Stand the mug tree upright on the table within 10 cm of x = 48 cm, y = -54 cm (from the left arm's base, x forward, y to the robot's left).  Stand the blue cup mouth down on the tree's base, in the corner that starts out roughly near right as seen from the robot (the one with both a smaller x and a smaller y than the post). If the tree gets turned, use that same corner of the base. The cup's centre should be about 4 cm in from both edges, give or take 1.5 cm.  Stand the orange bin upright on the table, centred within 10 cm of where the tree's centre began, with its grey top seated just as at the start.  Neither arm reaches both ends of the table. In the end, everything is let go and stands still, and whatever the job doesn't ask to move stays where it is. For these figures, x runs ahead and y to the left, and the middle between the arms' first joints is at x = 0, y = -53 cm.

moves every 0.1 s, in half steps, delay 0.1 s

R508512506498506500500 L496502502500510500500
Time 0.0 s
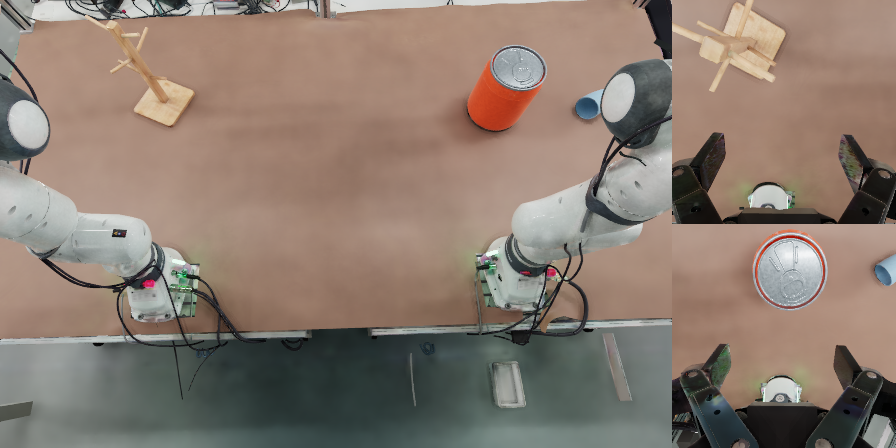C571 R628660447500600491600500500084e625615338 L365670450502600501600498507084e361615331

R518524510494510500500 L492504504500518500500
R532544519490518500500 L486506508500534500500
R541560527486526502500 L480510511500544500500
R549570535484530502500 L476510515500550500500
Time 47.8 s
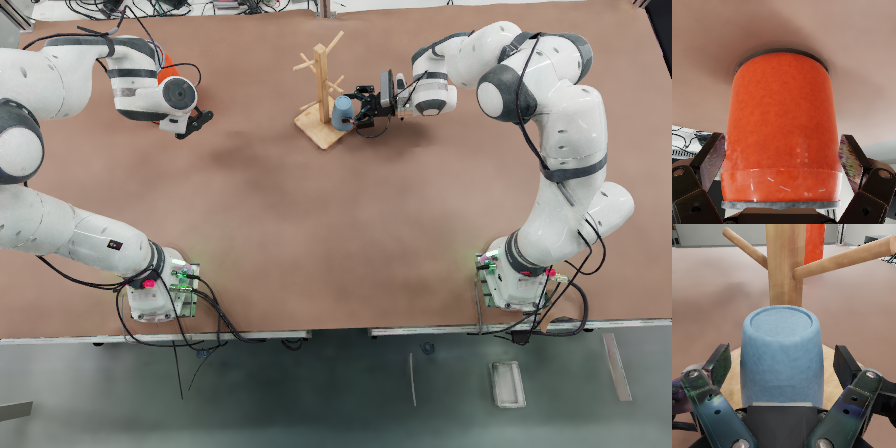C571 R497761440402520505505501600083e591649376 L368743434456575550425500434084e362614323

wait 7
R512496496
R526494497
R554488495
R582480492
R576476488
R589454480
R595434476e539436463
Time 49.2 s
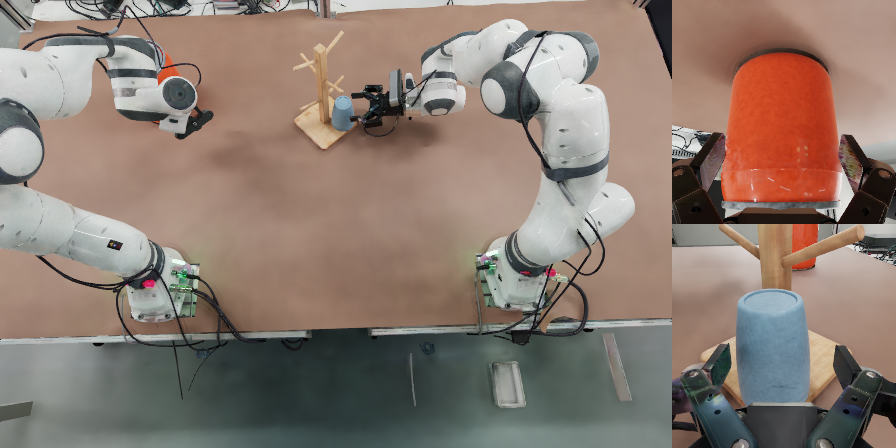C571 R506762442402520507507501600083e594648377 L368743434456575550425500434084e362614323

R605412471e545420449
R613398469
R591410466
R565426466496496498500
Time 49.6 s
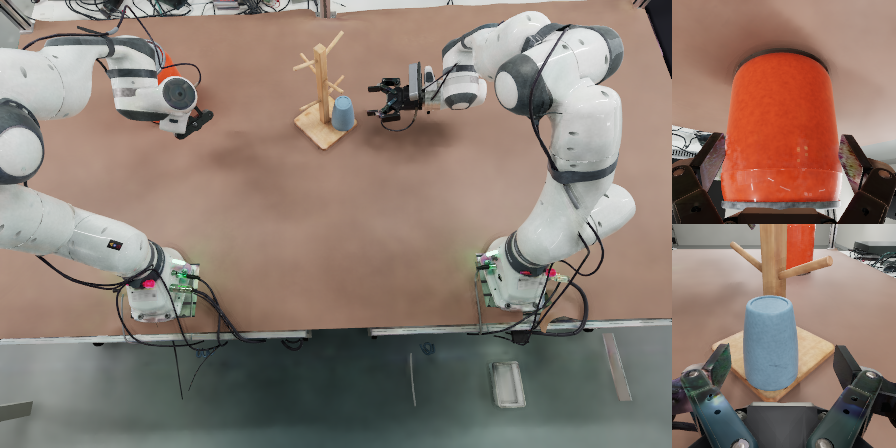C571 R519754443402519507507498600083e599641374 L368743434456575550425500434084e362614323

R537450467494496500500
R519470468494496500500
R511484472492494500500
R509488474492494500500
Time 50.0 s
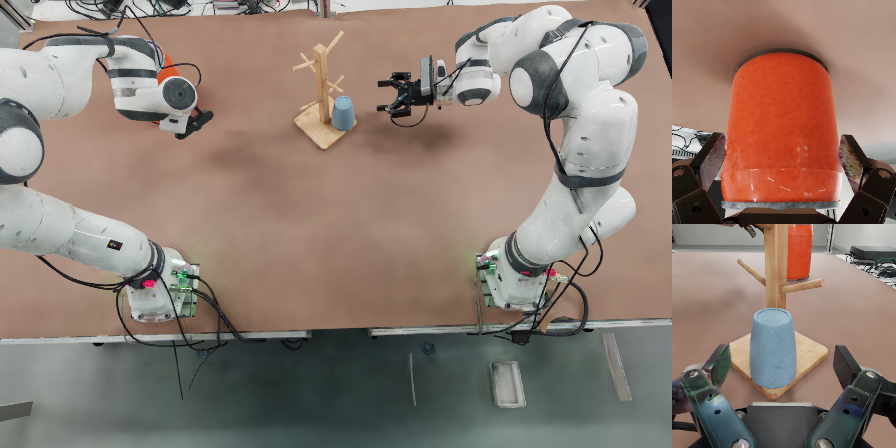C571 R525748441402519508507498600083e602636370 L368743434456575550425500434084e362614323

R509486478494494500500
R509486478494494500500
R508484484
R508484490
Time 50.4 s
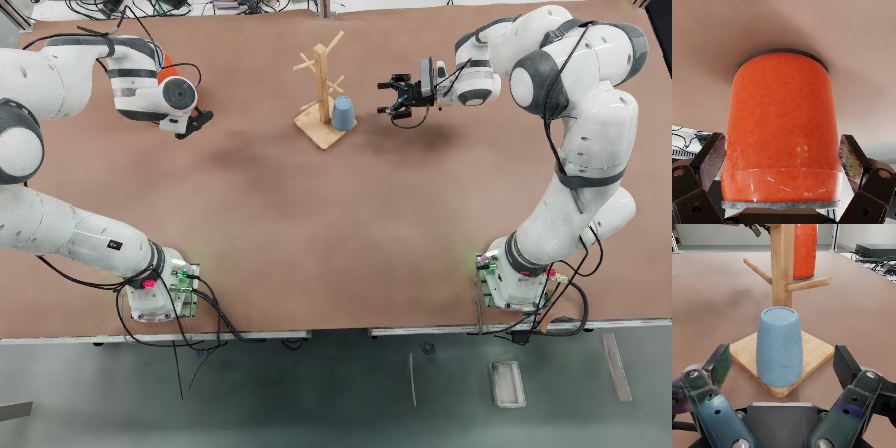C571 R525748439402520505505500600083e602635369 L368743434456575550425500434084e362614323

R506488494
R504494498
hold
hold
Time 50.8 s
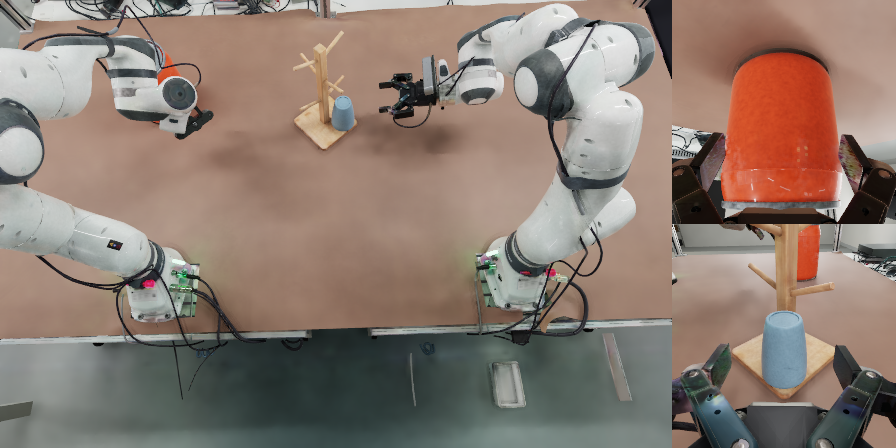C571 R526746438402520504505501600083e603634368 L368743434456575550425500434084e362614323

R498504502
R498504502
R498504502
R498504502
R498504502
R498504502
R498504502
R498504502
R498504502
R498504502
R498504502
R498504502
R498504502
R498504502
R498504502
R498502502
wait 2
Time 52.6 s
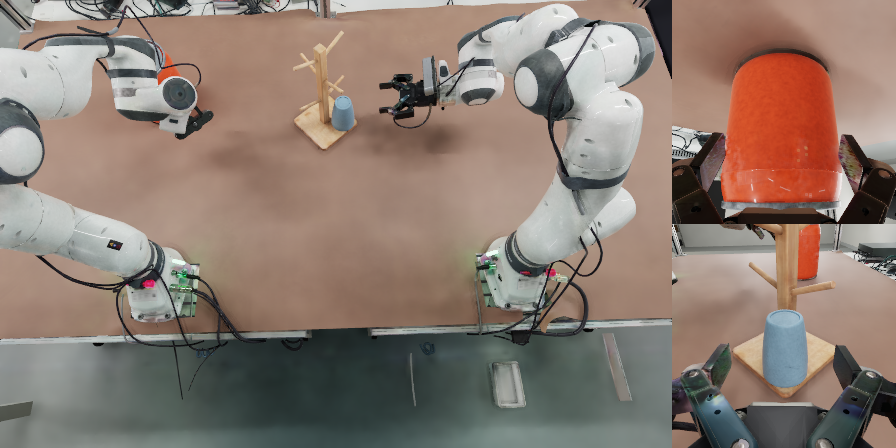C571 R526746438402520504505501600083e603634368 L368743434456575550425500434084e362614324

done
